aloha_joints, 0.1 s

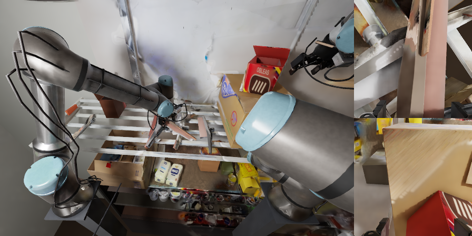R joints 44 -128 111 -95 -71 -42, 366 -527 414, 48 -2 -88, 1 100 -2, 88. L joints 35 -67 106 -130 -90 -106, 439 71 40, 1 0 -100, -78 63 -1, 87. Camera -253 2 679, 76 2 -65, 2 -100 -1
[0.614, -1.167, 1.857, -2.264, -1.568, -1.849, 0.99, 0.764, -2.231, 1.942, -1.656, -1.240, -0.736, 1.00]

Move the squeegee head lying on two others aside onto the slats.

[0.614, -1.161, 1.863, -2.275, -1.565, -1.849, 1.00, 0.764, -2.231, 1.942, -1.656, -1.240, -0.736, 1.00]
